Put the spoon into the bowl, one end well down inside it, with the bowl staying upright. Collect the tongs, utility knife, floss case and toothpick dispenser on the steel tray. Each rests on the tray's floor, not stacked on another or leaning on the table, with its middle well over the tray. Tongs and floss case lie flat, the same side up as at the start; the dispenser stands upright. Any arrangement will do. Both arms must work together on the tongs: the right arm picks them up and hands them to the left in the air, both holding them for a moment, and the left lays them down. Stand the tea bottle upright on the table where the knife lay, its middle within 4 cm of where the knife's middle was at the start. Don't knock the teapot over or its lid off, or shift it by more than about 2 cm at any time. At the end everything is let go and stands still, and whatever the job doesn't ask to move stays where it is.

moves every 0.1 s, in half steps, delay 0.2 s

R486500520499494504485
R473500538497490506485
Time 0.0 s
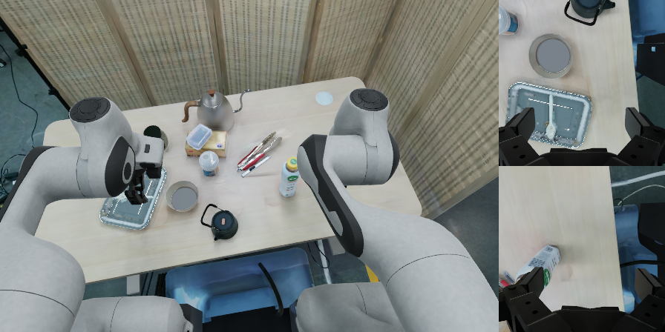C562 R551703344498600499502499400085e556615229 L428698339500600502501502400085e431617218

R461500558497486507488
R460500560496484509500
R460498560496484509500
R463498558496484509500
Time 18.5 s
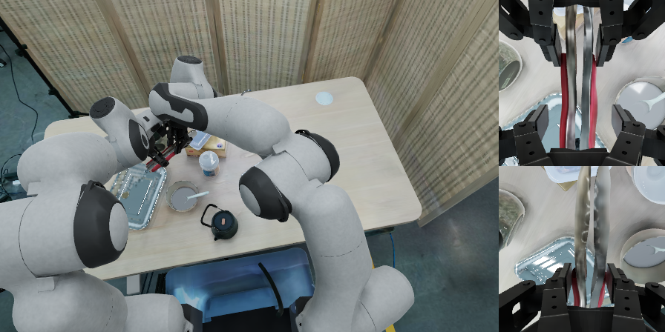C562 R430740394470591471570500428033e518647321 L420739384515598514570499428060e427612280

L502502500502500500460
L502502498500500500460
L500500500500500500461
L502500498500500500465
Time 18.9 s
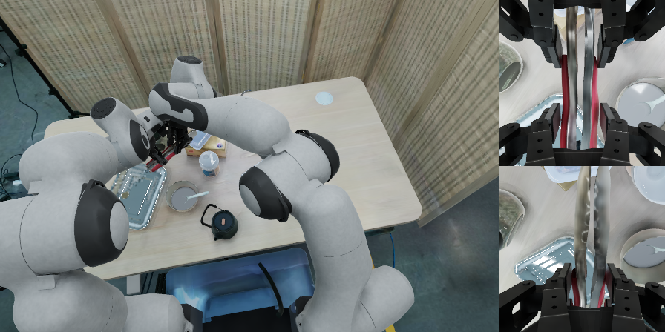C562 R430740394470591470570500428033e518647321 L420739385515598514570500428037e427612281

L502500498500500500465
L502500498500500500465
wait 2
R500498500500500502537
R500498500500500502537
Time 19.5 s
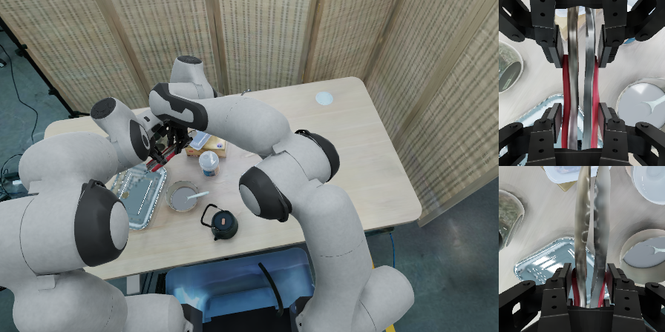C562 R430740394470591470570499428033e518647321 L420739385515598514570500428035e427612281

R502496500500500502537
R504496499500500498528
R511480506500500498519 L495498503
R518462512500500498510
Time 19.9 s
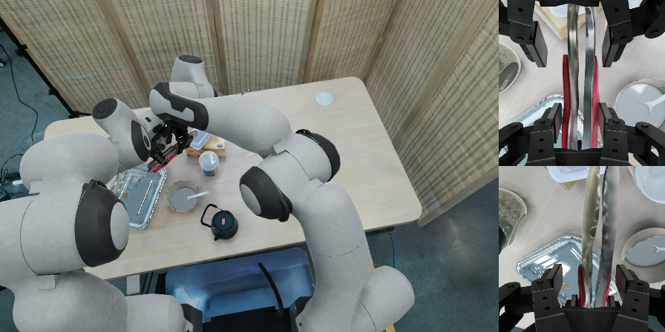C562 R430739394469591471570500428060e519646321 L420740384515598514570500428035e427612281

R529438520
R532428522
R525442519
R518460514
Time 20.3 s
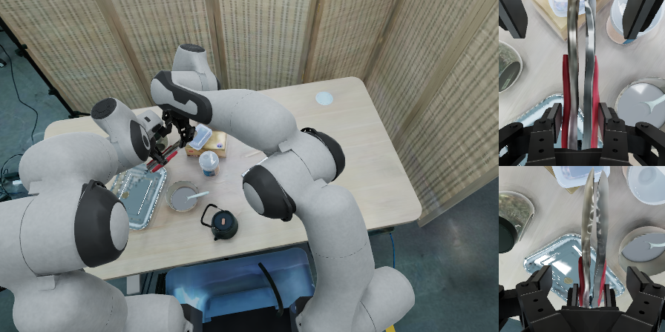C562 R433729398469591471569501428070e520645320 L420739384515598514570500428035e427612280

R509488504
R506500501
R504506499
R502504498
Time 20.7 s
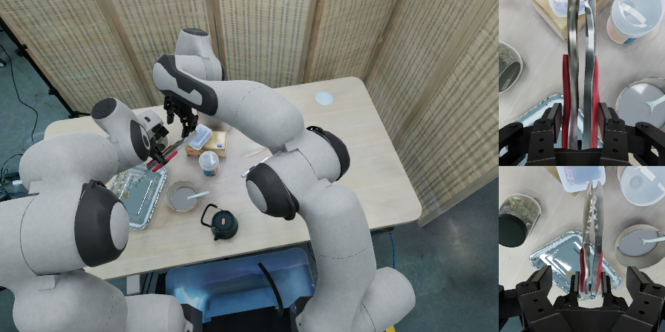C562 R436721400469591471569501428070e522644320 L420740384515598514570500428035e427612281

R502502498
R502502498
R502504498
R502502498
R502502498
R504504499
R504504499
R504504499
R502504498
R502504498
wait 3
R524496492
R545492486503500496500
R564486482505500495500
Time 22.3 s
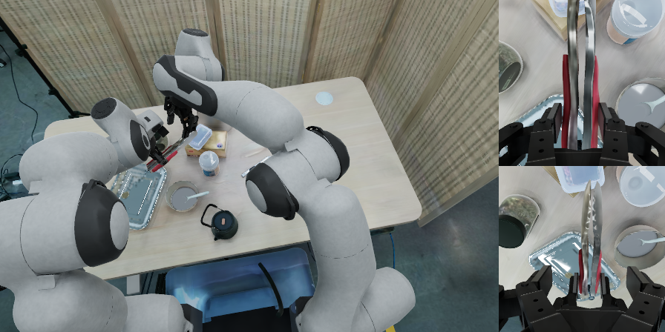C562 R437722400470591471570500428070e523641319 L420740385515598514570500428035e427612281

R567486478505502495500
R565490478505502495500
R567490480507502495500
R565488478507500495500
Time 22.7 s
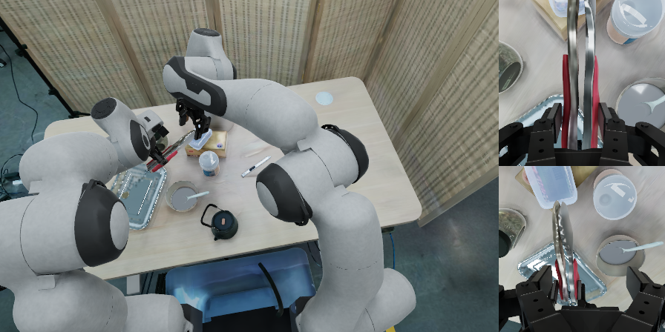C562 R451719396474593474569499427070e528632313 L420740385515598514570500428035e427612281

R565488478505500495500
R565490480505502495500
R566488482505502495500
R565488478505500495500 L480500488500492500490
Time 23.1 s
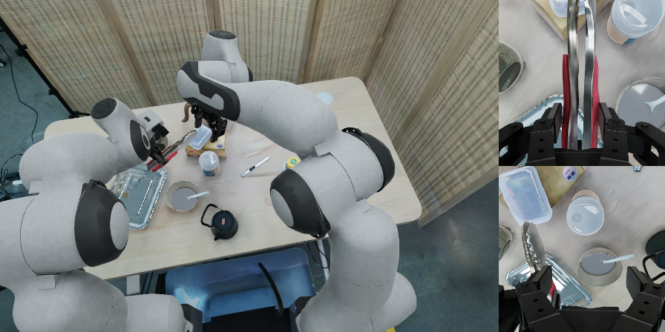C562 R464717393477595478568499427070e534624305 L420740385515598514570500428035e426612280

R565488478505500495500 L458500474500484500490
R565490480507502495500 L440498462500478500490
R567490478507502495500 L441496458500478500490
R567490478507502495500 L444496463500478500490
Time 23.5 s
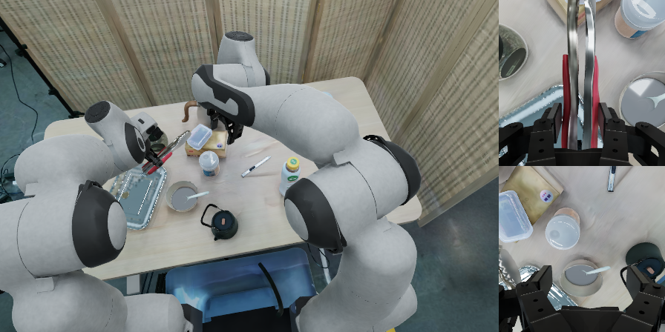C562 R476714389480596481567499426070e538618298 L414740382514598515575500434035e426612279

R567492478505500493500 L444500461500478500490
R565494480505500493500 L442498461500478500490
R565494478505502495500 L442498461500478500490
R567494480507502495500 L442498463500476502490
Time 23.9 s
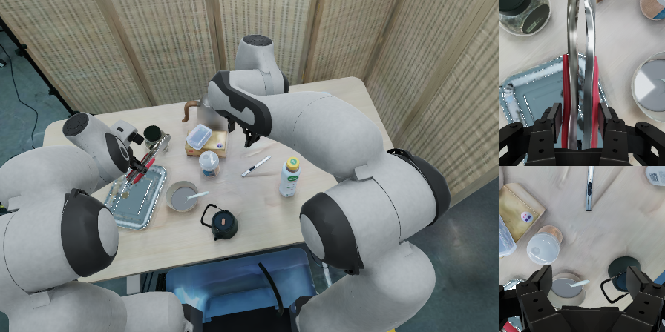C562 R490712385485598485567499425070e543613288 L402740374511598517585500448035e424611274

R569496478505500495500 L442502463500476502490
R565498480505500495500 L444510463500476502490
R565498480505502495500 L446516463500474500490
R567498478507502495500 L451528466500474500490
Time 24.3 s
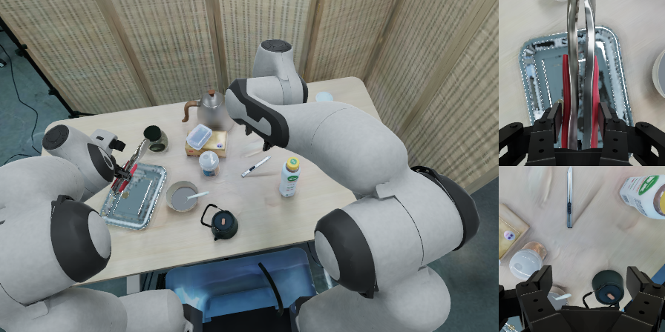C562 R504711381488599489566499425070e548610280 L389740367508598519593500464035e423610271

R566498476507500495500 L456538472500476500490
R565500478507500493500 L465552479500488500490
R567500480505502493500 L470560484
R567502480505502495500 L481566490
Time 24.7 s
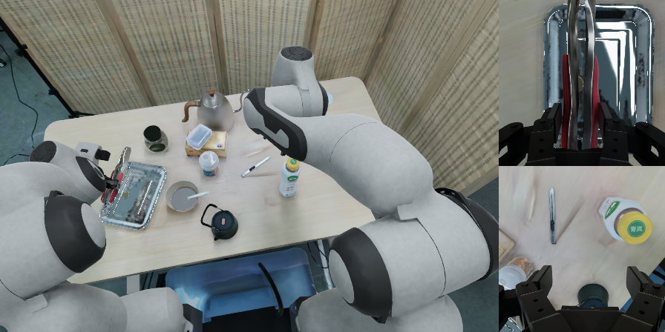C562 R518710377492599493565500424070e551609271 L379747360504598520598500480035e420611273

R564502482505500495500 L487564495
R539502487 L498538502
R528502489503500496500 L499530504
R530502491 L500528502
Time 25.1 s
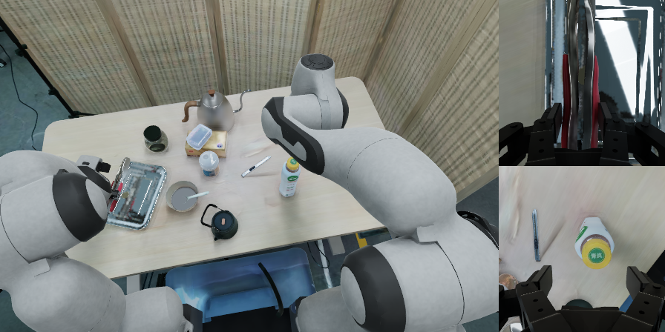C562 R531710373496600496564500423070e554608264 L375760358504598520598500481035e417615284

R539502489505502497500 L498538498
R530500489 L500532502
R518500489 L501520504
R516502493 L500516502
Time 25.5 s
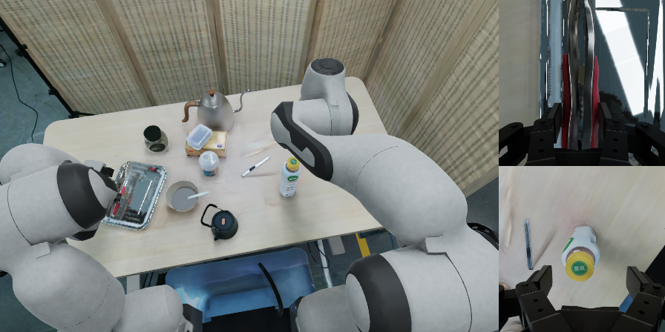C562 R537711372498600498563500423070e555608261 L375766358504598520598500481035e415618290

R519500495502500498500 L498516500
R515500495 L500514502
R514500492 L500512502
R515502495500500498500 L500514500
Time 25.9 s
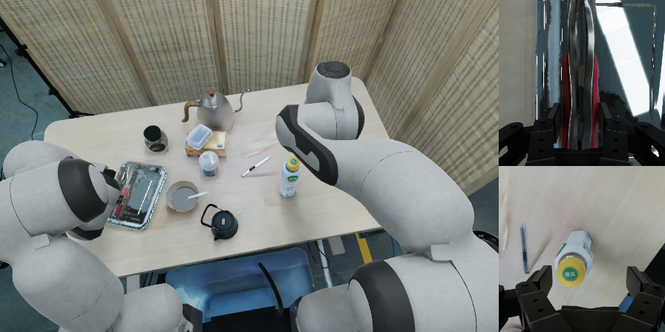C562 R541711370499600500563500423070e556608259 L375770358504598520598500481035e413620294

R513502496 L500510502
R505500497 L500504502
hold
hold
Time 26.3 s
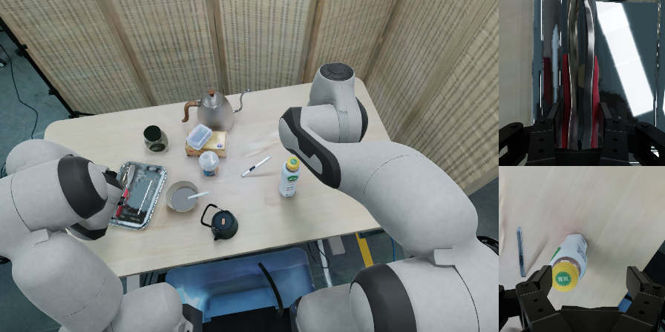C562 R543711370500600499563500423070e556608258 L375772358504598520598500481035e412621295

hold
hold
L500500500500500500514
L500498500500500500514
L500496498500500500514
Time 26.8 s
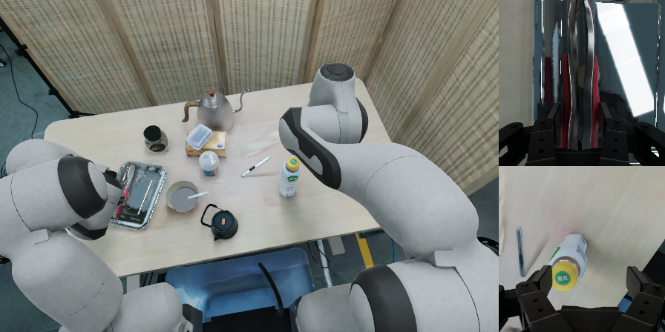C562 R543711369500600500563500423070e556608257 L375772358504598520598500481035e412621295

L500494498500500500508
L500470498
L500448498
L508412500
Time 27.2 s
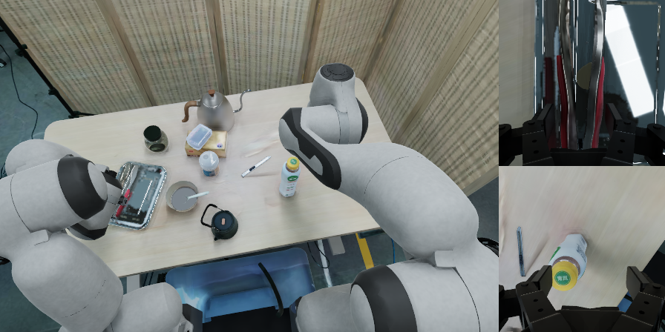C562 R543711369500600500563500423070e556608257 L375771358504598520598500481049e413620293

L513398496
L531408500498500500483
L544428504498502502483
L557458511495508503487
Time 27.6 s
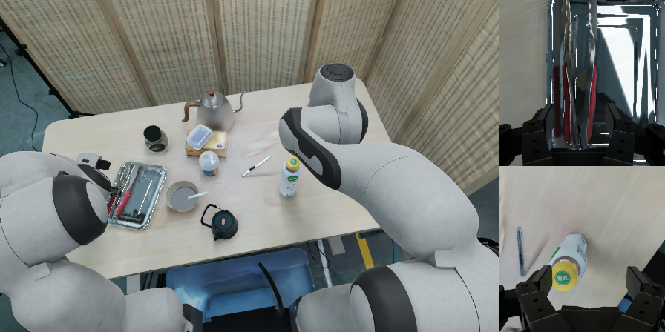C562 R543711369500600500563500423070e556608257 L377754359504598521598500480047e418613281

L561472513495512503500
L563486514496510501500
L565492512496510501500
L569498513496510501500
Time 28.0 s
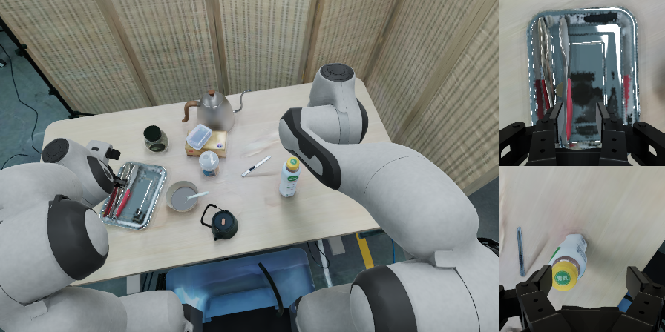C562 R543711369500600500563500423070e556608257 L388745362504598519597501474032e422610270

L566498516498508502500
L564500516498508502500
L564500516498508502500
L564500516496508501500
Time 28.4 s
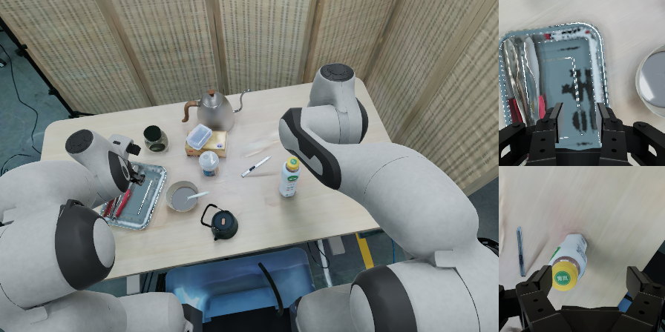C562 R543711369500600500563500423070e556608257 L404744366505599516594501466032e425610270

L566502518495510503500
L566502518495510503500
L564502518498508502500
L562502516496508501500
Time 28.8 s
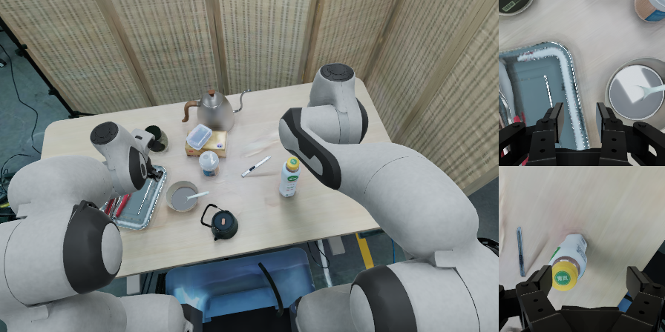C562 R543711369500600500563500423070e556608257 L416744369504599514592502460032e427610271

L562502518496508501500
L566502518495508503500
L565500520497510504500
L564502518497510504500
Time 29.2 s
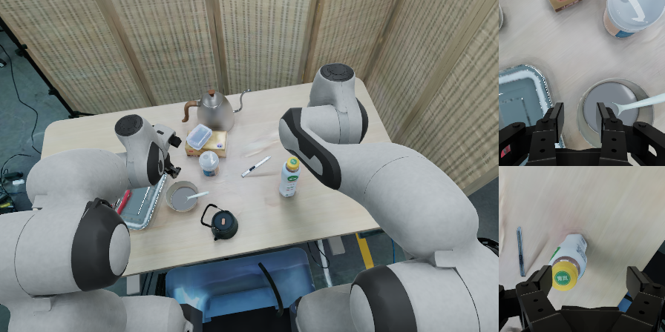C562 R543711369500600500563500423070e556608257 L432744373505599512588502453032e430611275

L562502518496508501500
L562502518496508501500
L564500518498508502500
L566500518497508504500
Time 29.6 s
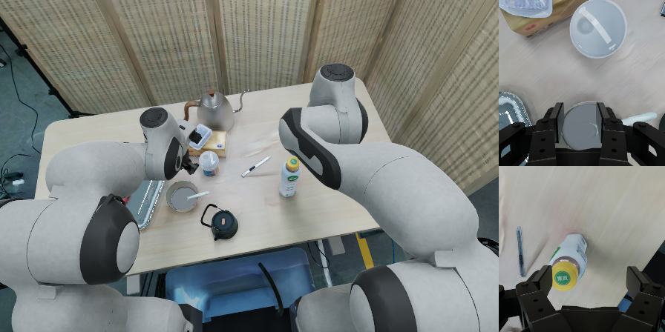C562 R543711369500600500563500423070e556608257 L445744377504599510585501447032e432612279

L564502518495510503500
L561502520495510503500
L561502520498508502500
L564502518497508504500
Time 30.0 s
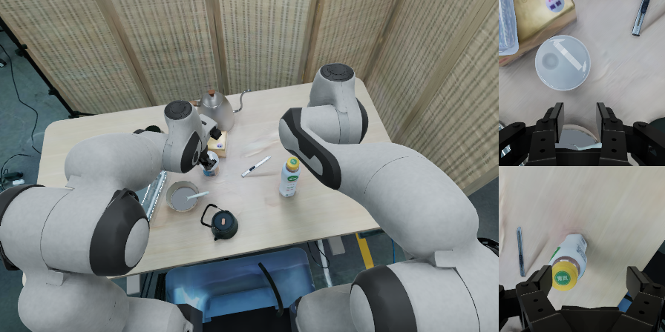C562 R543711369500600500563500423070e556608257 L459744381504600507580501440032e435614284

L564502518495510503500
L563500520495508503500
L561500520498508502500
L564502518497510504500
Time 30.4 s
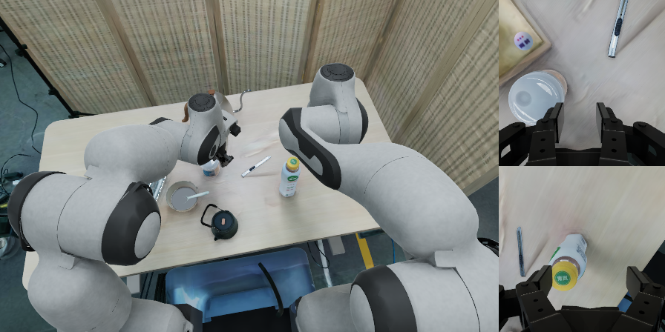C562 R543711369500600500563500423070e556608257 L472744384503600505577501436032e438616289

L564502518497510504500
L561510522497508504500
L559516521495510503500
L552534518495510503500
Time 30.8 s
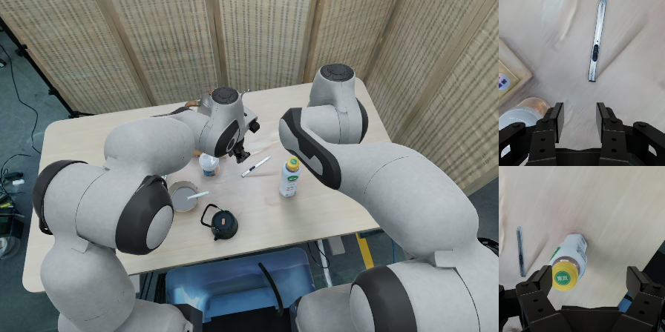C562 R543711369500600500563500423070e556608257 L487744388502600504571501430032e442621296

L544542516497510504500
L521532508499506504500
L509530506
L501528504500502502500
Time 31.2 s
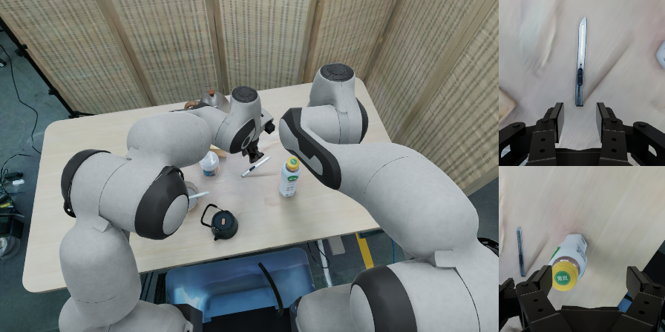C562 R543711369500600500563500423070e556608257 L496751391501600501566500425032e446626302

L504538503
L506534503500504502500
L501520504
L499514504
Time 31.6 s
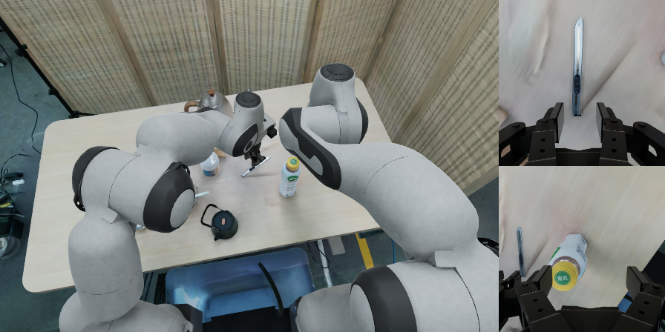C562 R543711369500600500563500423070e556608257 L497758391501600500565500424032e448629306

L497516504
L498518502
L498516502500502502500
L498516502
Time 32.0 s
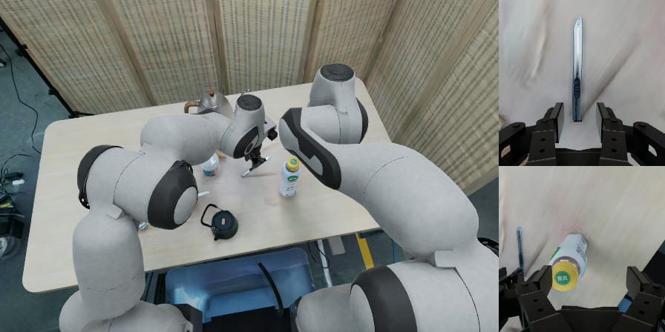C562 R543711369500600500563500423070e556608257 L497761391501600500564500423032e448631308

L500512502
L500506502
L498500502
hold
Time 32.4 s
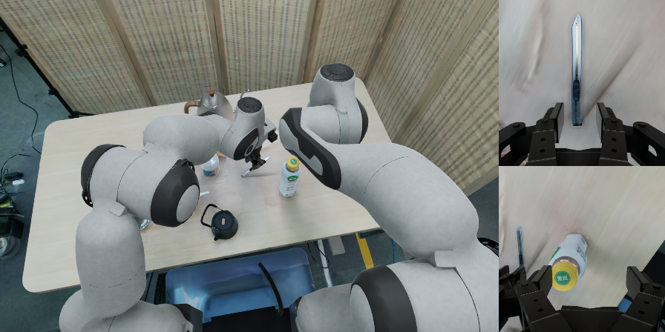C562 R543711369500600500563500423070e556608257 L498763391500600500563499423032e449632309

L496502499
hold
hold
hold
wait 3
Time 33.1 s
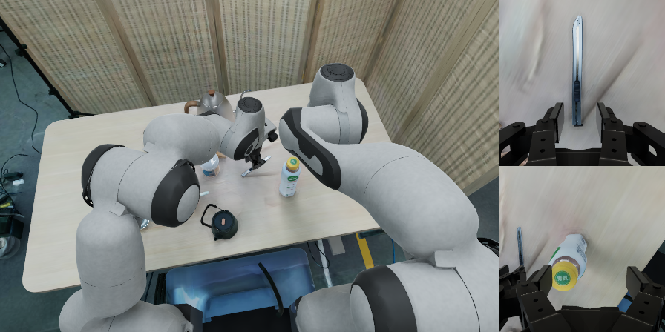C562 R543711369500600500563500423070e556608257 L497763392500600500563500423032e449632309

hold
L496516501500502500500
L493532505500504500500
L495542505
L499534506
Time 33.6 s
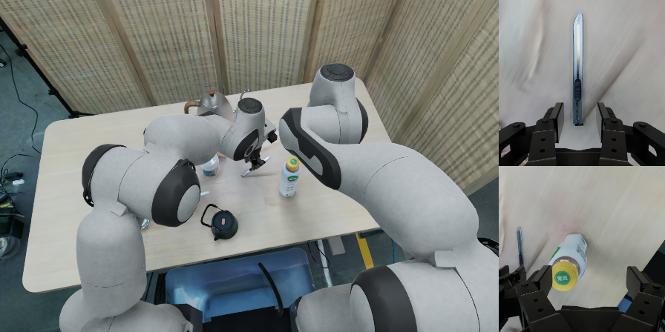C562 R543711369500600500563500423070e556608257 L496766392499600500562500422032e449633310

L504522503
L502516502
L502514502
L501512504
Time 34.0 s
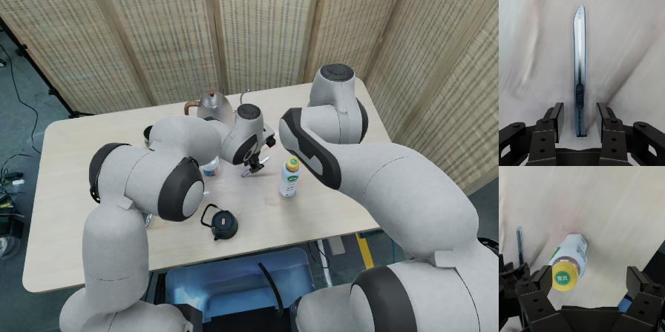C562 R543711369500600500563500423070e556608257 L496771392500600500562500422032e450636313

L501512504
L502516502
L502518502
L502512502
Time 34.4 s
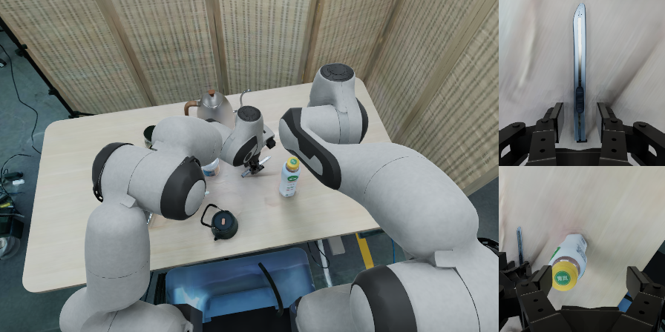C562 R543711369500600500563500423070e556608257 L496774392500600500562500422032e450638314

L502504502
hold
hold
hold
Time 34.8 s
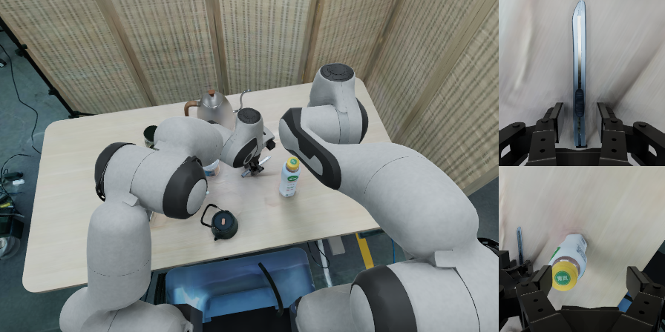C562 R543711369500600500563500423070e556608257 L496776392500600500562500422032e451639315

L502504502
L500506502
L500508502
L500500500
hold
L500498500
L498496498
hold
L498498498
L498496498
L498494498
L498494498500500500468
L498494498500500500468
L498496498500500500472
L498498498500500500481
L498498498500500500488
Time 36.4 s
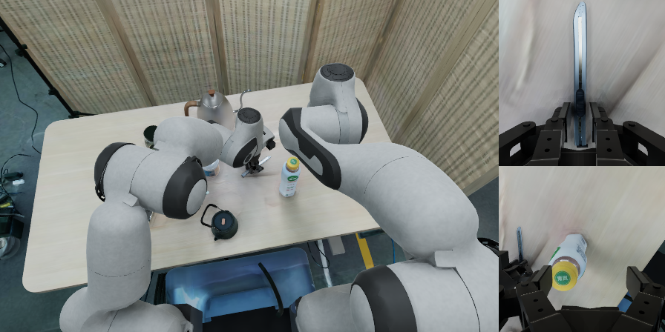C562 R543711369500600500563500423070e556608257 L496775392500600500562500422016e451638314

L498498498500500500488
L498486498500500500488
L498472498
L498444498
L499424496
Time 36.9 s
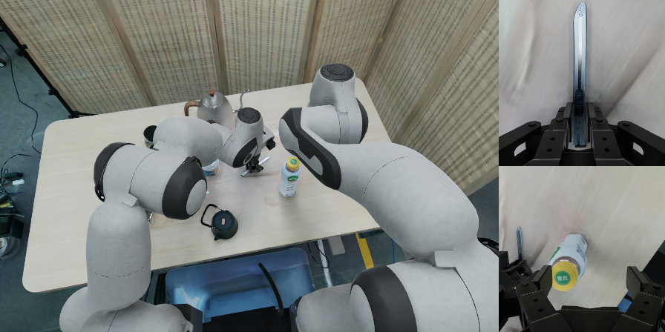C562 R543711369500600500563500423070e556608257 L496774392500600501562501422012e450637313

L499448496
L499484494
L501512496
L502506498
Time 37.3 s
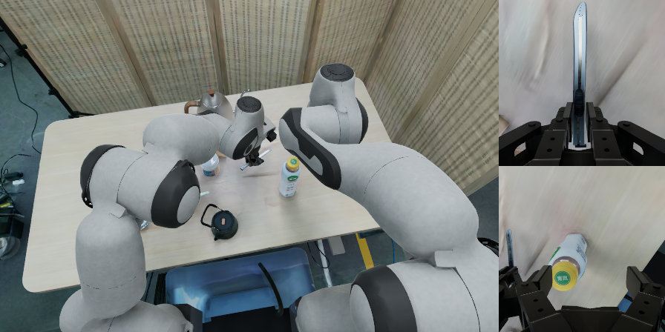C562 R543711369500600500563500423070e556608257 L496763392499600500562501422012e449632309

L500494500
L498496500
L498498498
hold
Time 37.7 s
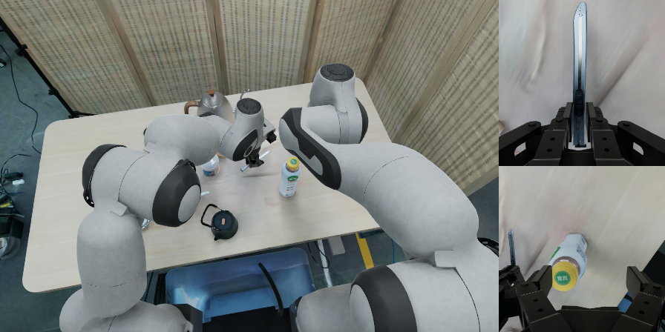C562 R543711369500600500563500423070e556608257 L496764392500600501562501422012e449632309

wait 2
L500472498
L500446498
L487426493
L476430487
L474448487
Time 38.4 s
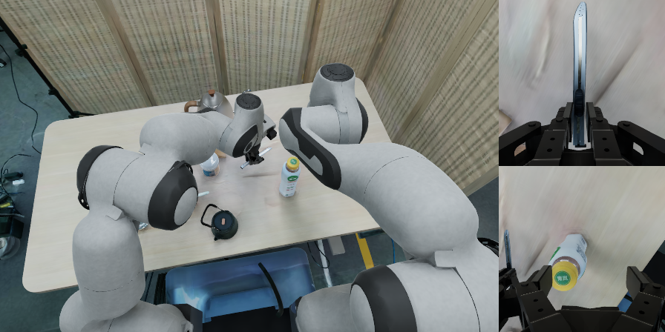C562 R543711369500600500563500423070e556608257 L496755392500600501562501422012e447628305

L462462485498492500490
L451470479498486500490
L435482476500484500490
L434488473500486500490
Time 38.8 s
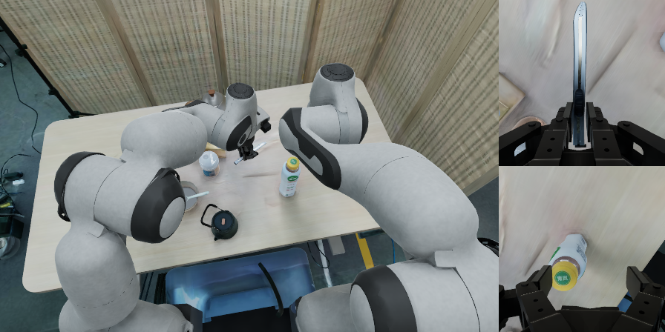C562 R543711369500600500563500423070e556608257 L490747390500600500565500424012e444623299

L436498474500488500490
L436500474500488500490
L433500475502488498490
L436500474502488498490
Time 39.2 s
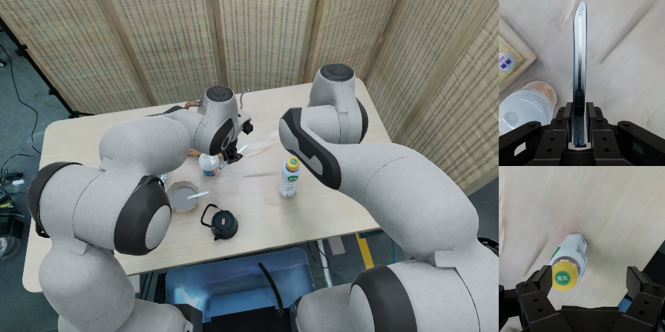C562 R543711369500600500563500423070e556608257 L474745384499600499573500432012e439618291

L435500476502488498490
L435498476500488500490
L435498476500488500490
L436498474500488500490
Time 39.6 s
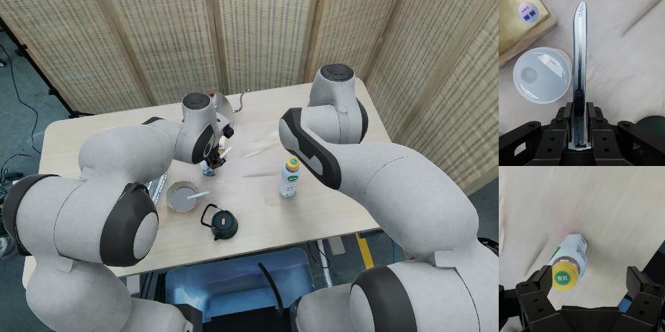C562 R543711369500600500563500423070e556608257 L462745380500600500579500438012e436615286

L436500474500488500490
L433498475500488500490
L435498476502488498490
L435498476502488498490
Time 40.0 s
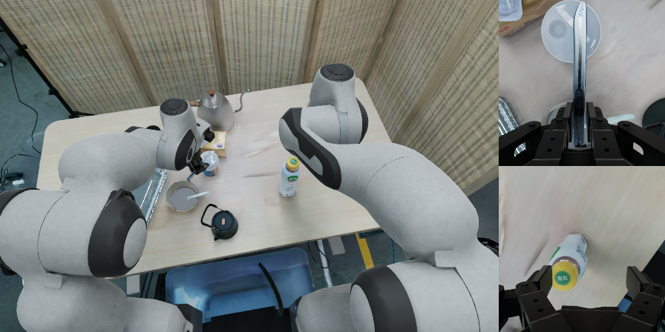C562 R543711369500600500563500423070e556608257 L448744374499600499584500446012e433612281

L436500474500488500490
L435500476500488500490
L435498478500488500490
L433498475502488500490
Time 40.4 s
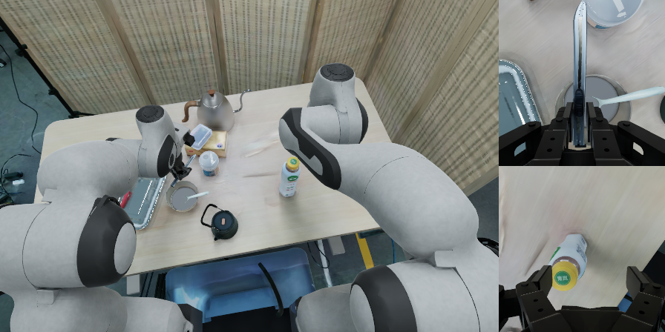C562 R543711369500600500563500423070e556608257 L434744369500600499589500454012e430611276

L433498475502488500490
L433500475502488500490
L433500475500488500490
L435500476500488500490
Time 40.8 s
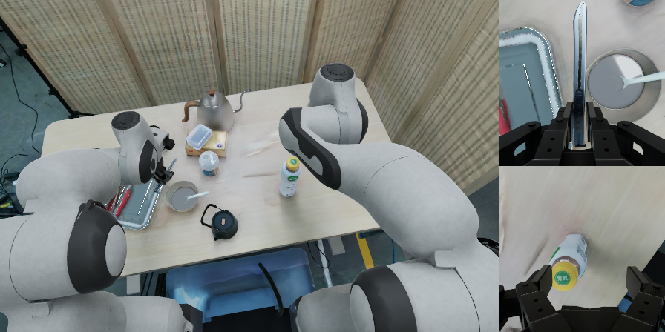C562 R543711369500600500563500423070e556608257 L418744364500600500593500464012e427610272

L435498476500490500490
L434498473500490500490
L433502475500488500490
L433506475500486502490
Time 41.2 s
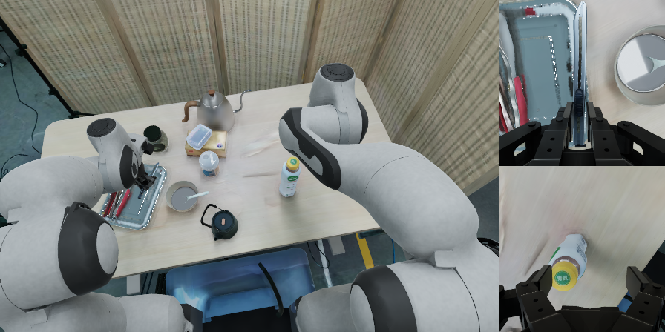C562 R543711369500600500563500423070e556608257 L406744359500600500596500472012e425609269

L439518478500486502490
L441528479502484500490
L450548483500490500490
L460556486
